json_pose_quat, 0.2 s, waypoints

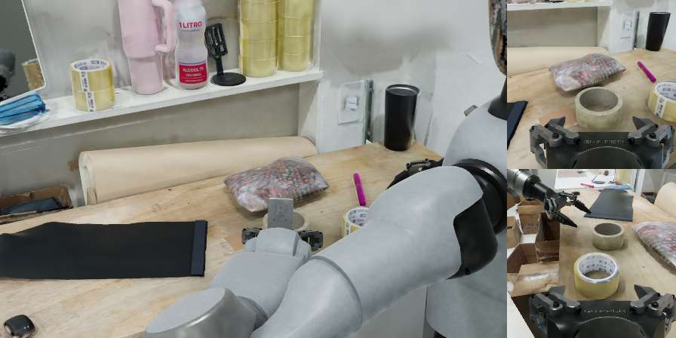R 280 -185 70, 45 74 -51, 85 -52 0, 102. L 387 54 64, 56 -71 -42, -79 -62 0, 101. Camera -268 845 739, 60 -65 -46, -73 -68 0
{"right": {"position": [0.280, -0.185, 0.070], "rotation": [0.244, -0.757, -0.425, -0.433], "gripper": 0.102}, "left": {"position": [0.387, 0.054, 0.064], "rotation": [0.235, 0.757, -0.369, 0.485], "gripper": 0.101}}

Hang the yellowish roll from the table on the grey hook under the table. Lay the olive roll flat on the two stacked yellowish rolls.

{"right": {"position": [0.276, -0.186, 0.071], "rotation": [0.244, -0.758, -0.421, -0.434]}, "left": {"position": [0.387, 0.053, 0.061], "rotation": [0.237, 0.758, -0.368, 0.484], "gripper": 0.102}}
